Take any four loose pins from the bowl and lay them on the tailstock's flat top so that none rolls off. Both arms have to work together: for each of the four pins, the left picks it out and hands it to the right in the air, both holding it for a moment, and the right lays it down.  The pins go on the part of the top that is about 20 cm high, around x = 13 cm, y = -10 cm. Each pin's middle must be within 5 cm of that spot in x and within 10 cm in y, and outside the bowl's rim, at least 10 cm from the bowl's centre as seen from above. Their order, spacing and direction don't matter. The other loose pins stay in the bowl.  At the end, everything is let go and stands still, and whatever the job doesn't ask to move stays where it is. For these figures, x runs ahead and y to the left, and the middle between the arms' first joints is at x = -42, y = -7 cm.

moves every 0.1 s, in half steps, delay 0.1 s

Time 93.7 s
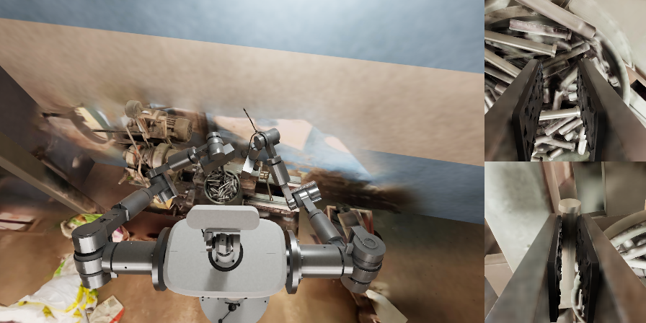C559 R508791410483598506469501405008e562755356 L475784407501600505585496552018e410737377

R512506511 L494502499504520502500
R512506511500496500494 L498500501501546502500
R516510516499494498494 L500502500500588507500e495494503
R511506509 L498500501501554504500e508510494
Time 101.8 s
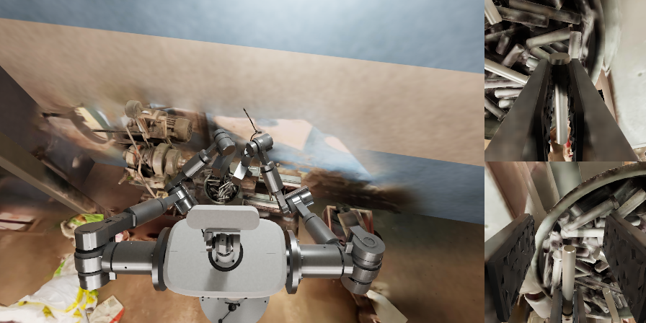C559 R499788401482598508460500408039e554757350 L485787407507600497541500591007e430746365

R480484509 L496486501
R478484510 L498486501
R487490506 L500492500e486490512
R497496502 Le485494510
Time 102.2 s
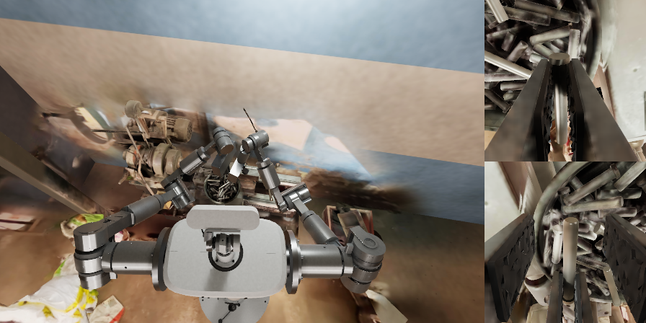C559 R494784403482598508460500408039e550753352 L485784406507600497541500591007e426742369

hold
hold
hold
R500500497500500500480
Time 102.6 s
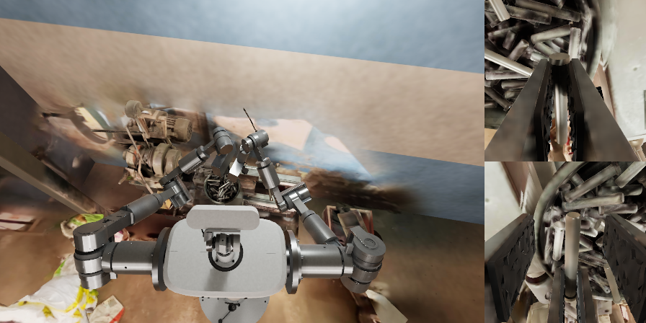C559 R494784403482598508460500408039e550753352 L485784406507600497541500591007e424741370

R500498497500500500480
R499498498500500500475
R499500498500500500480
R502500499500500500494
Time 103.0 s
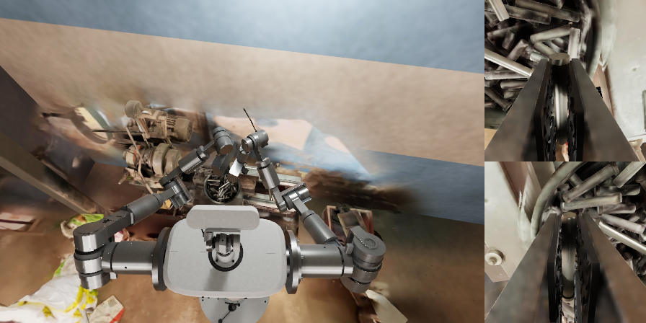C559 R494784403482598508460500409008e550753352 L485784406507600497541500591007e424741370

R502500499502500499494
R500500500500500500494
hold
hold
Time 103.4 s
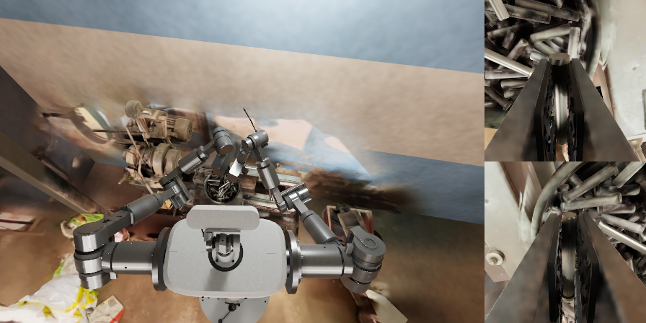C559 R494784402482598508459501409008e550753352 L485784406507600497541500591007e424741370

hold
hold
L500500500502500499514
L500500500502500499511
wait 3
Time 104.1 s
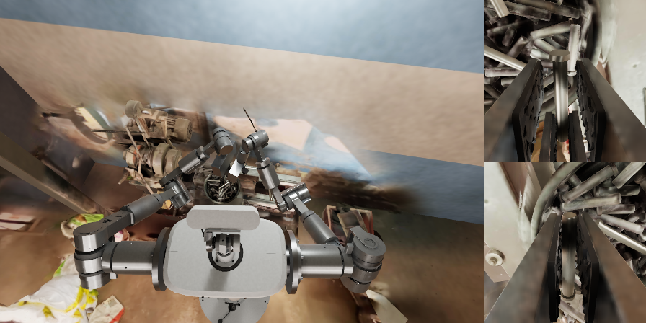C559 R494784402482598508459500409008e550753352 L485783406508600497541500591019e424741370

hold
R510504498 L497496502
R521506492 L495492503
R517506496 L497494502e477480519
R514508500 L495494503e470476523
R522508500 L489492505
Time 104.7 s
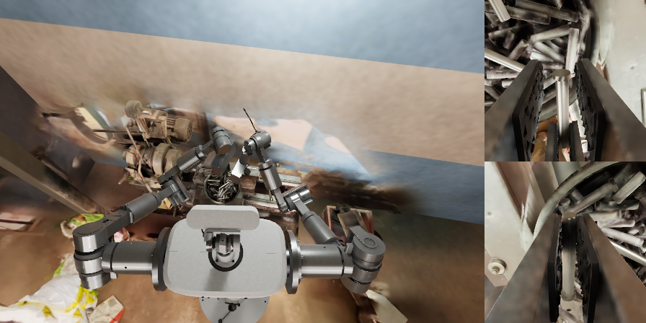C559 R497785402482598508459500409008e552755351 L484782407508600497541499591018e422740372

R517506500 L495494503
R515508504500498500494 L497496502
R520510508500494500494 L493494505499502498500e477482516
R515508507 L495496503e475480517
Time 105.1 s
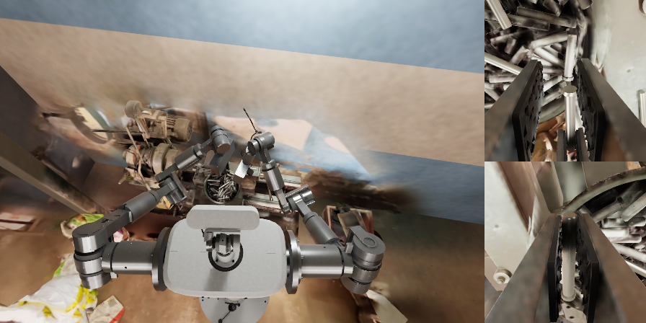C559 R501787402482598508461500408008e555756351 L483781407508600497542499591018e419738374

R513508508500496500494 L495498506
R518510512500494500494 L496500508499502498500
R513506508 L496500505
R513508508500496500494 L498504504
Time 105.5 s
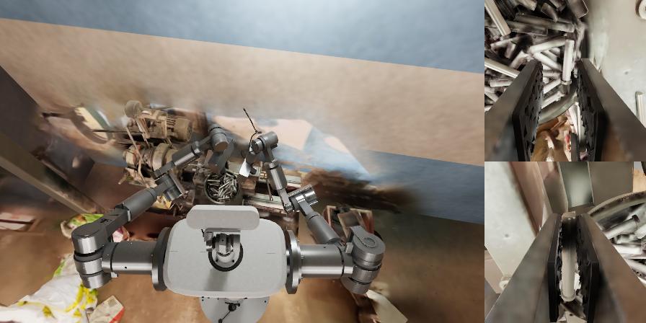C559 R504788404482598508464501407008e558757352 L482781409508600497542500591018e416735376

R518512512500492500494 L500506507499502498500e489490508
R513508508 L499504506e487488509
R511506509500496500494e522500511 L498506504
R518510512500494500494e528500512 L499508506499502498500
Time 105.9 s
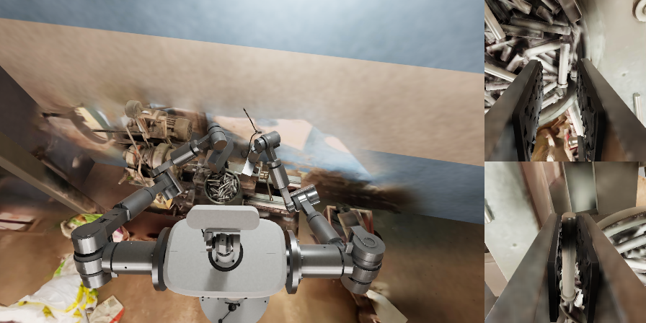C559 R507790406482598507468500405008e561758353 L482782410510599496543500590018e414734377

R515508511 L500506503
R514508510500496500494 L500506503500502500500
R518510512500494500494 L501508504499504498500
R513506508 L500506503
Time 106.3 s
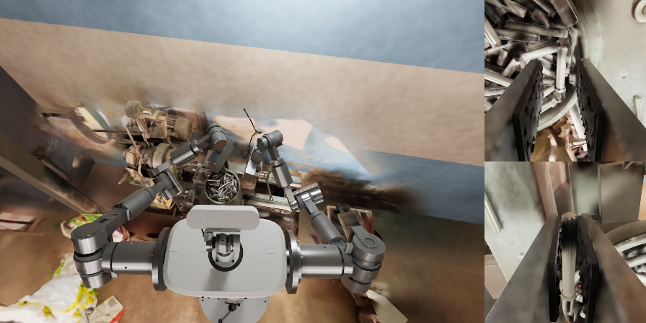C559 R510792408481598506472500404008e565758354 L482783411510599495545500589018e414734377

R513508508500496500494 L500508503
R518512512500492500494 L501510502500502500500
R513508508 L500506500
R510506508500496500494 L500506500500502497500
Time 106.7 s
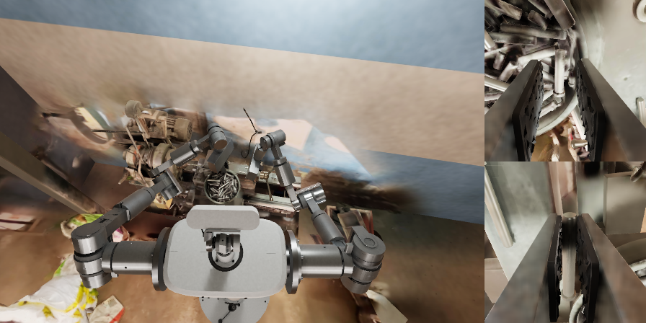C559 R513794410481598505475500403008e567758355 L482785411510599494546500589018e414734377

R515508511501494502494 L500508500
R514508510 L500508500
R513508508500498500494 L500506500499502498500
R513508508500496500494 L500506500
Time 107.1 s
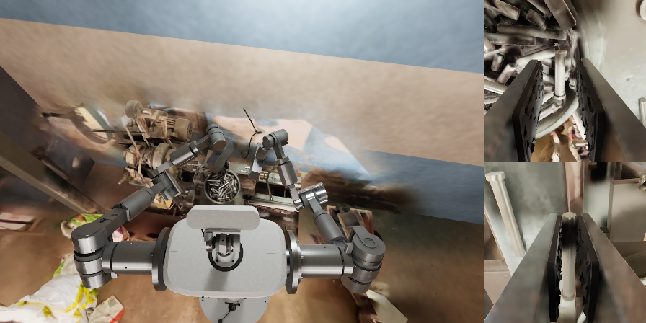C559 R515795412481598505478501402008e570758356 L482786411512599494547500588018e413736377

R513506508500496500494 L500506500
R509506506 L500504500
R506506505500496500494 L500504500500502500500
R506506505
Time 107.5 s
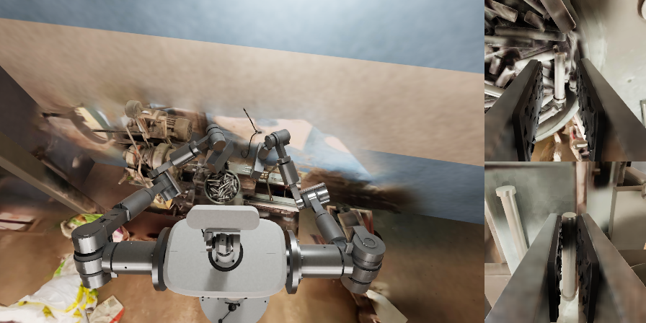C559 R518797413480598504481501402008e572758356 L482787411512599494548500588018e412736376

R508506504 L500502500
R508506504500498500494 L500502500499502498500
R506506505 L500502500
R505504504500498500494 L500502500
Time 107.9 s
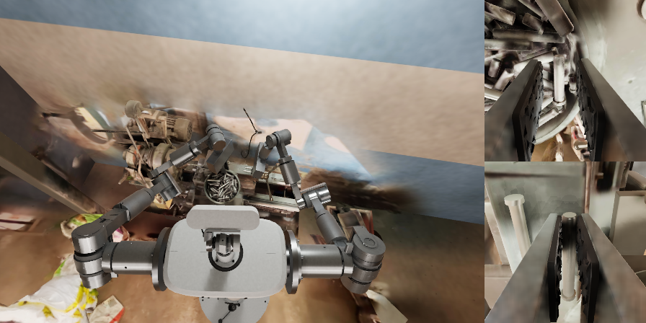C559 R519798415480598504483501401008e573758356 L482788411512599494549500587018e412736376

R504504502 L500502500
R501506502 L500502500
R501506502
R503506500 L500502500
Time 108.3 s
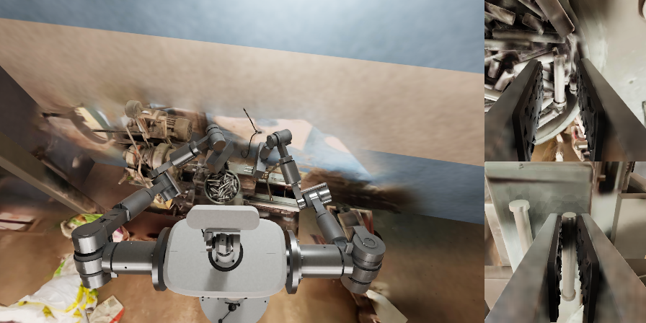C559 R520799415480598504484501401008e574758356 L482788411512599493549500587018e412736376

R503506500 L500504500
R500504500 L500504500499502498500
R500504500e491504494
R501504502
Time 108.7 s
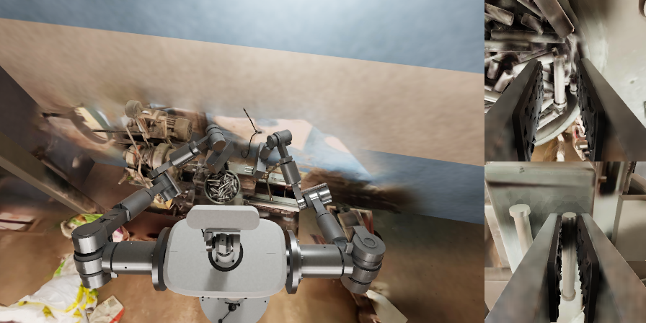C559 R520800415480598504484501401008e574759356 L482789411513599493550500587018e412737376

R500504500
R500504500
R500504500 L500502500
R500504500
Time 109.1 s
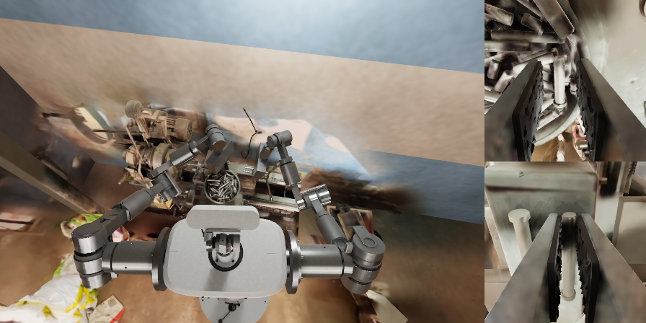C559 R521801415480598504484501401008e573759355 L482789411513599493550500587018e412737376

R500506500 L500502500
R500506500
hold
hold
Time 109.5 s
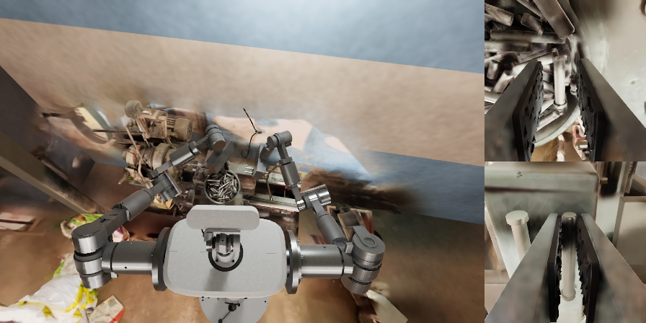C559 R520802415480598504484501401008e573760355 L482789411513599493550500587018e412737376

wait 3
R500502500 L500514500
R502504499 L499526498
L499516498
R500502500500500500514 L500514500
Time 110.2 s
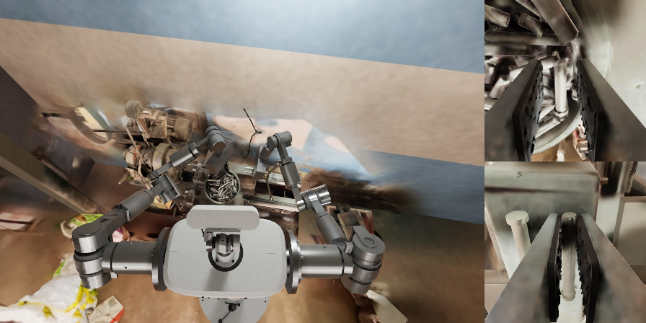C559 R520802415480598504484501401008e573760355 L482792411514599492550500587018e411738376

R498502501500500500511 L500520500
L498518501
L498514501
R500494497 L500506500500500500482
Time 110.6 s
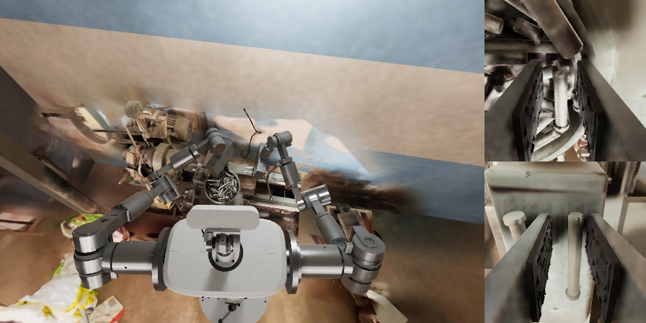C559 R521802416480598505484502401019e573760355 L482796411514599492550500587018e411740375

R500488497 L500500500500500500482
R500482500 L500500500500500500494
R500476500 L500500500500500500494
R490480492500502500520 L500494500500500500494
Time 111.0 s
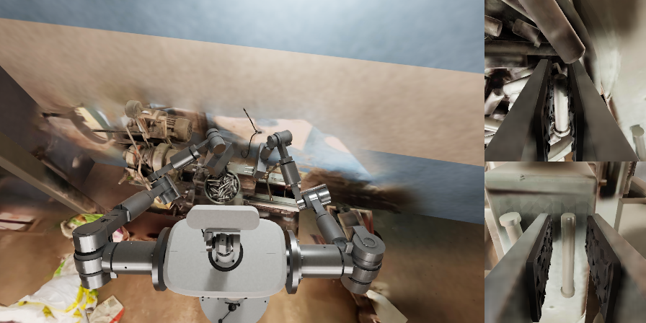C559 R521800415481598504484501401019e573759356 L482796411514599492550500587007e411740375

R483488485500506500520 L500488500
R488496489 L500492500
R488496489500504500500 L500486500
R484492487500506500500 L500478500
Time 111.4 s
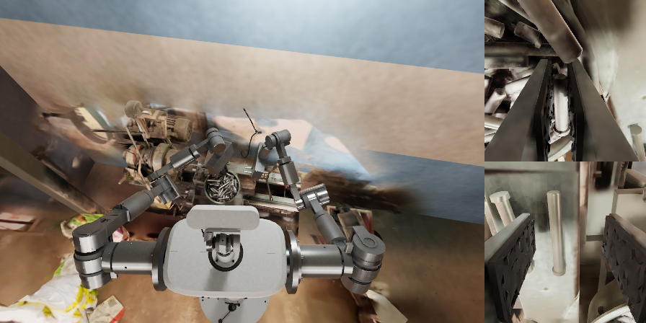C559 R518797413481598505481501402039e571759355 L482795411513599492550500586007e411740375

R489494491 L500486500
R488494489500504500500 L502486499501496502494
R483492485500508500500 L503476498503492505494
R488496489 L502484499502496503494
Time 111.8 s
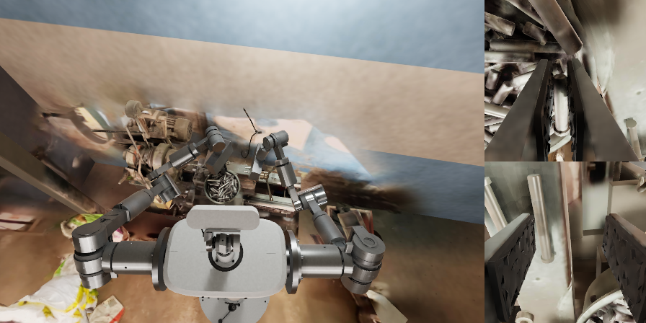C559 R515796411481598505477501403039e569759354 L481791411512599493548500588007e411738376

R488496489500504500500 L505490494502496503494
R483492485499506498500 L510486486502492506494
R489494491 L508490490
R489496491500504500500 L508502487502494503494
